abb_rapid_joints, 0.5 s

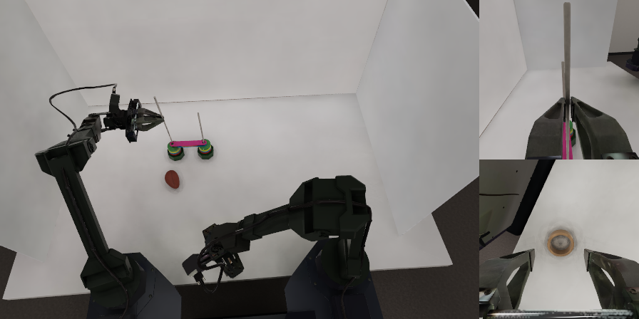R joints 79 16 36 -2 39 -39, 61 21 45, 0 0 -100, 87 49 0, 63. L joints 14 44 -7 -82 102 129, 474 200 217, -1 -100 0, -100 1 -2, 4. Camera -146 -17 960, 51 -3 -86, -8 -100 -1
T_ROB_R: MoveAbsJ [78.8,15.5,36.4,-1.7,39.2,-38.6], vmax, fine, tool0;
T_ROB_R: g_MoveTo 63.0;
T_ROB_L: MoveAbsJ [14.1,43.7,-6.9,-82.0,102.1,128.5], vmax, fine, tool0;
T_ROB_L: g_MoveTo 4.2;

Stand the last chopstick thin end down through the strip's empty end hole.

T_ROB_R: MoveAbsJ [78.8,17.9,36.7,-1.8,36.6,-38.6], vmax, fine, tool0;
T_ROB_R: g_MoveTo 63.7;
T_ROB_L: MoveAbsJ [13.9,46.0,-7.3,-81.8,101.5,129.9], vmax, fine, tool0;
T_ROB_L: g_MoveTo 0.0;
